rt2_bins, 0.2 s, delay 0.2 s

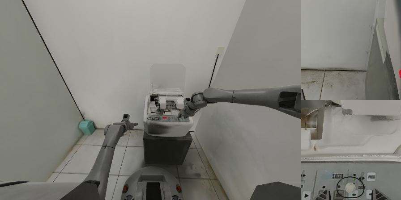R 495 -274 909, 50 -2 -86, -4 -100 1, 49. L 509 214 804, 75 -2 -66, -1 -100 2, 119. Base. Camera -115 25 1452, 86 0 -51, 0 -100 1

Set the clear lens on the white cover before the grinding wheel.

0 135 128 123 128 128 128 148 128 128 128 128 128 128 3 128 128 128
